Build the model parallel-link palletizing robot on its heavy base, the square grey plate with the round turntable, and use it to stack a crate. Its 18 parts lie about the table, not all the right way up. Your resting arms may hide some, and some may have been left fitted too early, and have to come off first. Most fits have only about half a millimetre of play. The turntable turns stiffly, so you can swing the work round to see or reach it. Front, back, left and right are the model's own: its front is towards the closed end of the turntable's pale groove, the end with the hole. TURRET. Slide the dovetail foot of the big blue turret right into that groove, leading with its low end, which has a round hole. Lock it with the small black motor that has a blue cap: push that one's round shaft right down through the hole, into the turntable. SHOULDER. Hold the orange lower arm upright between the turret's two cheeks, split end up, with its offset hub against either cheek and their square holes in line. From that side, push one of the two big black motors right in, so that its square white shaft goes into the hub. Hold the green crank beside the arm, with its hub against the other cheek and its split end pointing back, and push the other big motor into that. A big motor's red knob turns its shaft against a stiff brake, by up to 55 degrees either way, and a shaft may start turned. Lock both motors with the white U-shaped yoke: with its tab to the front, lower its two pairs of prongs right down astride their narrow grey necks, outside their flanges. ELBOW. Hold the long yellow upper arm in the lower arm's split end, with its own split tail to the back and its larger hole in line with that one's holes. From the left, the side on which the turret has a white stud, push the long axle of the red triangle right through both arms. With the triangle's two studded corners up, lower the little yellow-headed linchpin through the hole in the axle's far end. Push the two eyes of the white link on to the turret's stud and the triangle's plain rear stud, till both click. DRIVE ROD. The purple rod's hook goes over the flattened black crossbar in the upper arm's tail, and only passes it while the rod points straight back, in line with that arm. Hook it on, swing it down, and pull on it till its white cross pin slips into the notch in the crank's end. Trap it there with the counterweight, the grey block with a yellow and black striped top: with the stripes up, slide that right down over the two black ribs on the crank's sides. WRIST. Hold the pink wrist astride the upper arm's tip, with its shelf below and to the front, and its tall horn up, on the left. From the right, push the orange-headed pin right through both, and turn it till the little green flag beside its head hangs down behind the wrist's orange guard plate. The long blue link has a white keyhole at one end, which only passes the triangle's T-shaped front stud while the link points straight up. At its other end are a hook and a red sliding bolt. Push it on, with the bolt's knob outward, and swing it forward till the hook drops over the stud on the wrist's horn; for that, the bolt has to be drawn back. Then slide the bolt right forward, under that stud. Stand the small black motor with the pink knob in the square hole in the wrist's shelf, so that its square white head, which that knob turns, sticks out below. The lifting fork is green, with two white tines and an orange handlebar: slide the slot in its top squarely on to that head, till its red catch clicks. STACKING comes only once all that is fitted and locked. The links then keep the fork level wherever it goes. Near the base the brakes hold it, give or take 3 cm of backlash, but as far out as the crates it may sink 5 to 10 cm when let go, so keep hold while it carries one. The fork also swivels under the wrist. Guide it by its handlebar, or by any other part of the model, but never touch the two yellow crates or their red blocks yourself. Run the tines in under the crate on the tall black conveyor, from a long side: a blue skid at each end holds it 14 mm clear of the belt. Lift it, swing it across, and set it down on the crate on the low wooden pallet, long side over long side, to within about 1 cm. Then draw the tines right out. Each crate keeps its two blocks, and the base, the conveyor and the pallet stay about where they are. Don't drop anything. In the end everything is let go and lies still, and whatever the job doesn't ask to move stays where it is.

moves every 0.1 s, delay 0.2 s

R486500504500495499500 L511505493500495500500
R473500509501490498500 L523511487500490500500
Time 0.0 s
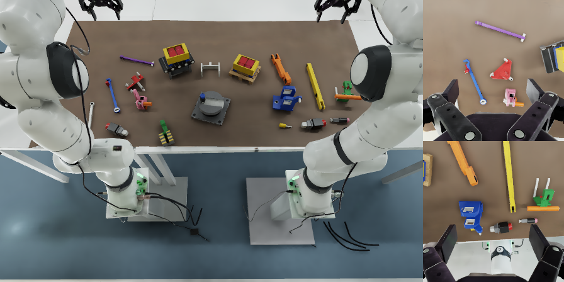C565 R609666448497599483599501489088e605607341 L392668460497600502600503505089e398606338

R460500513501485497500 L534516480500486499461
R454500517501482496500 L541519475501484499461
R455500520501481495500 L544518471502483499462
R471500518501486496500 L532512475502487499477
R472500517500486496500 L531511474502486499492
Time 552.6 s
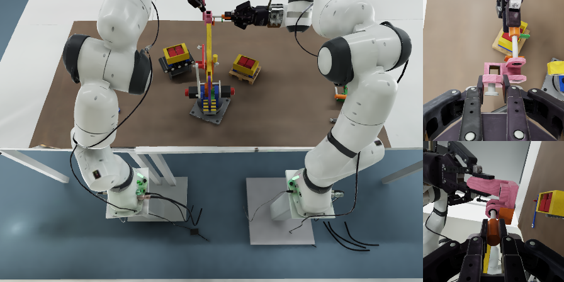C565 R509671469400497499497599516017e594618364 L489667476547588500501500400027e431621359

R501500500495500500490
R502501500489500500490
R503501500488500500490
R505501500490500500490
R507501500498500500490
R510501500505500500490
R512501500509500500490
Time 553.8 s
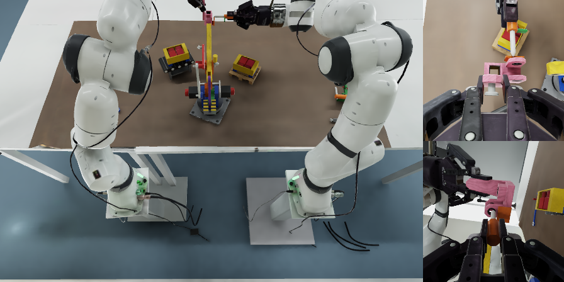C565 R512671470400498499498599514017e594618364 L489667476547588500500500400027e431621359

R509499494505500501490 L499501498500496500490
R507500491503500501490 L500502496500495500490
R506500489 L500502495500495500490
R507500487 L501502494499495500490
R507499485 L500501492499494499490
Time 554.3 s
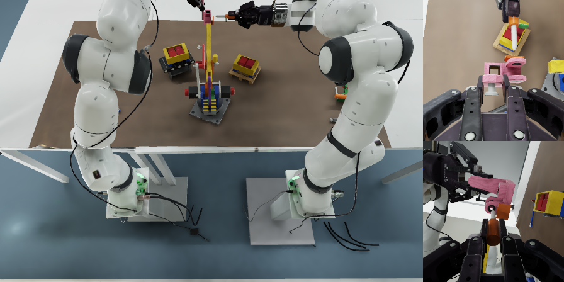C565 R513671470400498499498598518017e595618364 L488667477547588501502500400027e431621359

R507498484 L500500492499494499490
R508497482 L499500491500494499490
R508496481 L499499489499495498490
R508495481 L500498488499495498490
R508494480501501501490 L499498487499495497490
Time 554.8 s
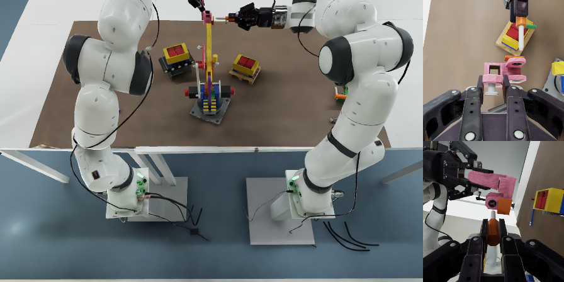C565 R513672468400497499497598518016e595618363 L488668477545589503507501400027e431621358

R508494479 L499498487499495497490
R507494479 L500498487499495497490
R507495479 L500498486499495498490
R507495479 L500498486499495498490
R506495480 L500498487499495498490
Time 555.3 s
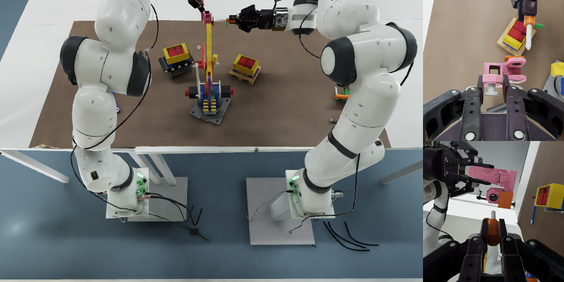C565 R514672465400497499497599517016e595617361 L487668477545589505510501401027e431620356

R506495479 L500499487498495497490
R506495479 L499499487498495497490
R505495479502501501490 L499499487499496497490
R505495478 L500499487499495497490
R505495478 L500499486499495497490
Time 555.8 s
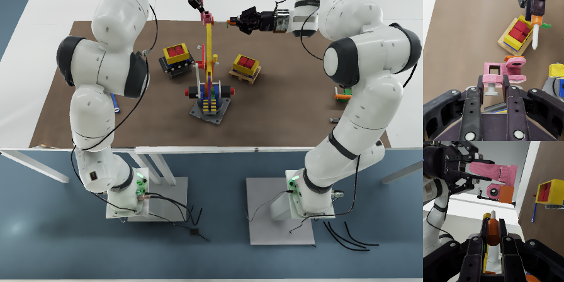C565 R515672463400497499497599516016e596615359 L486667476545589507515500401027e430618354

R505495479 L501499486499495497490
R505494479501501501490 L500499485498496497490
R505494478 L500499485498495497490
R505495479 L500499486499496498490
R504495482 L500499486499495498490
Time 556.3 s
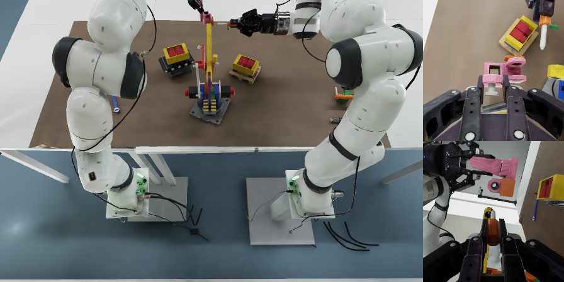C565 R515672459400496499496599516016e597614357 L486667475545589508519500402027e429617352

R504495485 L501499486499495497490
R504495487 L501499484499495497490
R504495488 L500500482498496497490
R503495488 L501500480498497497490
R503495489 L501500479499498497490
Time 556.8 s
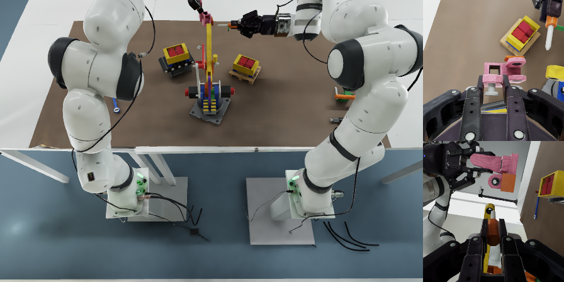C565 R516672458400496499496599515016e597613355 L485667474544589511523500403027e427615350

R503496492 L502500480499498497490
R502498496 L503500480499499496490
L503500481498499496490
R500502503 L502500483499499497490
R500502505 L502500485499499497490
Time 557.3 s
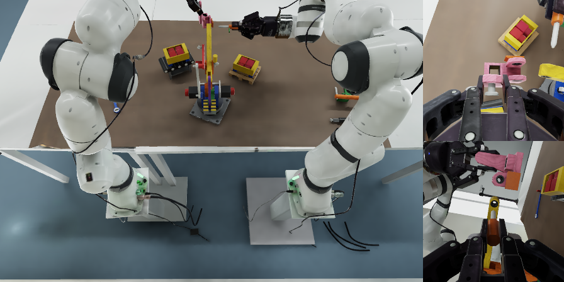C565 R516670454400496499495598517016e598612352 L485667471544589511524500403027e425613347

R500502505 L503500487499499497490
R500501505 L503500488499499497490
R499501504 L503500489499499497490
R499500504 L503500489499499497490
R499500503 L502499489499499497490
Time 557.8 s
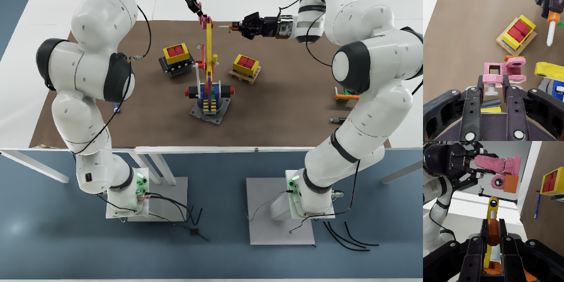C565 R517671454400496499496598517016e598612352 L485667470544589511525500403027e423612346

R499500503 L501499491
R499500503 L499498494
R499500503 L499498498
R499500503
R499500503 L501499502
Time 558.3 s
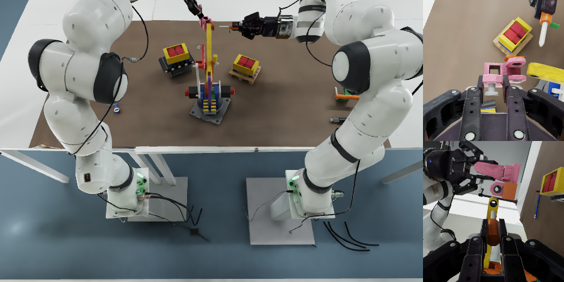C565 R517671454400496500496598517016e598612352 L486667467546588510525498403027e420611344

R499501503 L501500503
R499501503 L501500503
R499501502 L501500503
L501500503
L501500503
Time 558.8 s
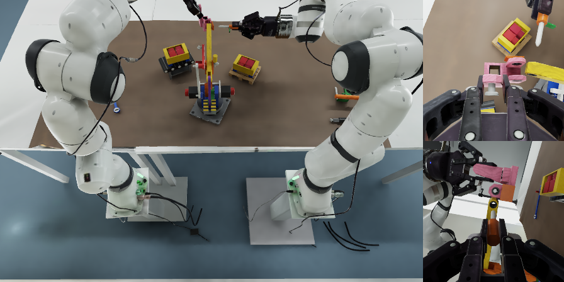C565 R516671454400496499496598517016e598612352 L485667467547588510525498403027e419610344

L500500503
L500500503
L499500503
L499501503
L499501503
L499502503
L499502503
L499502503
L500501502
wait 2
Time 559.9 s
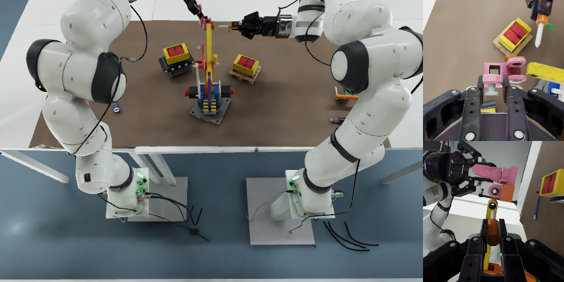C565 R516671455400496500496598517016e598612353 L485667467546588511526498403027e419611344

hold
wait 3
L501500497
L501500496499501499490
L501500496
L501500495498501498490
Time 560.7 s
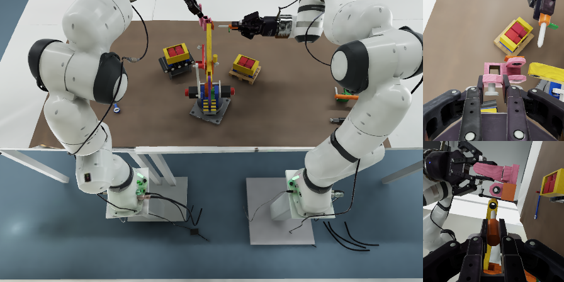C565 R516671455400496499496598517016e598612353 L485667468545588511526499403027e420611344

L501499495
L501499495498501498490
L503498496499501498490
L504498496499502497490
L505498496499501497490
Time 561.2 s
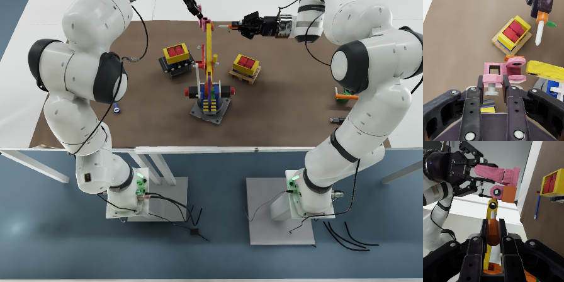C565 R516671455400496499496598517016e598612353 L485668467545589509525497403027e420611345

L506498497499501497490
L507498498500502497490
L507498499500503497490
L507498499500504497490
L506498500500505497490
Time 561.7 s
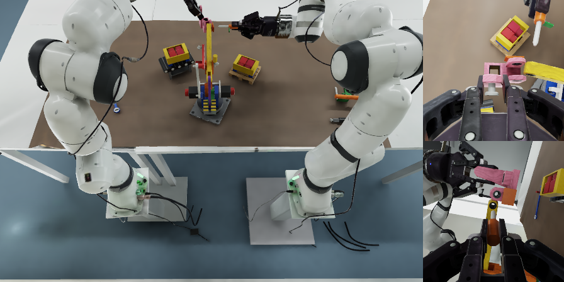C565 R516671455400496499496598517016e598612353 L486668466545589508524497403027e420611345

L506499501500506498490
L505499503501507498490
L505500504501507498490
L506500504501507498490
L506500503501507498490
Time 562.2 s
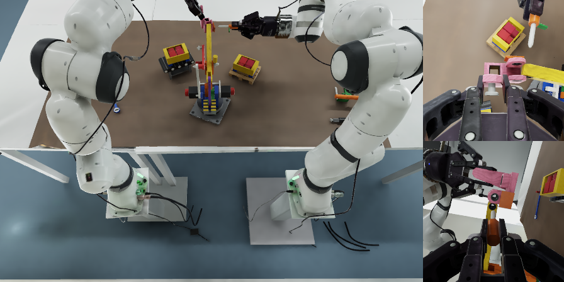C565 R516671455400496499496598517016e598612353 L487667465546588505521495402027e421612346

L506500503502507498490
L506500502502507498490
L506499502502507498490
L505499501501507498490
L505499502501507498490
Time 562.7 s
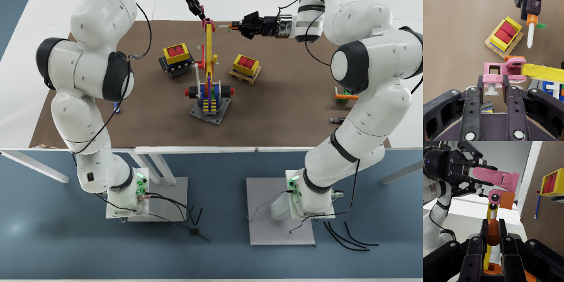C565 R516671455400496499496598517016e598612353 L488667465547588503516495401027e423613347

L505500502501507498490
L506500502501507498490
L506500501501507498490
L506499501501507498490
L506499501502507497490
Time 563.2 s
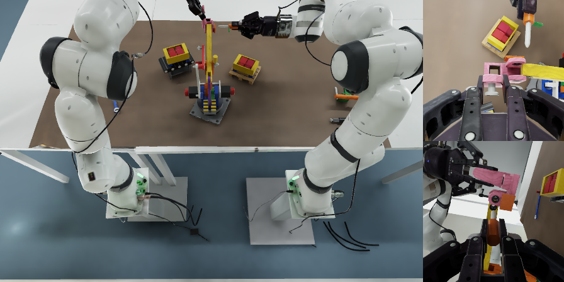C565 R516671455400496499496598517016e598612353 L488668465546589500511494401027e424614349

L505499501502507497490
L505499500501507497490
L505499500501507497490
L504498499501506498490
L504499498502505498490
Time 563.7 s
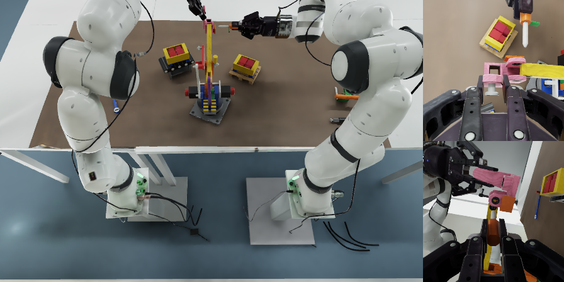C565 R516671455400496499496598517016e598612353 L489668465546589498506494400027e425615350

L504498498502504498490
L503499499501504497490
L503499499501504497490
L503499499501504497490
L503499499501504497490
L503499499501503498490
L502499499
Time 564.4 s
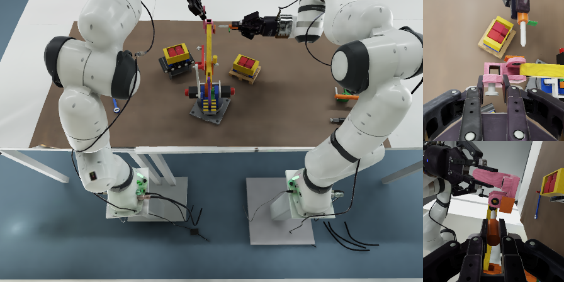C565 R516671455400496500496598517016e598612352 L489668465547588497503495400027e425615351

hold
hold
hold
hold
hold
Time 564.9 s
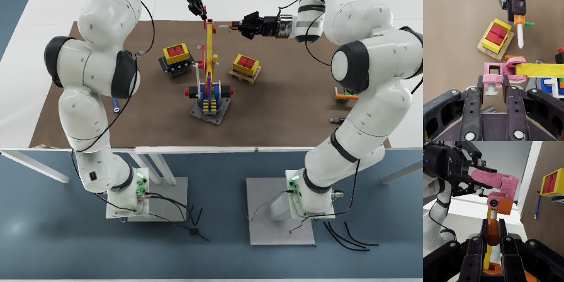C565 R516671455400496500496598517016e598612352 L490667464548588496501495400027e425615351

L499502500
L499503500
L499503499
L499503498
L500502497
L500502497
L500501496
L501501495
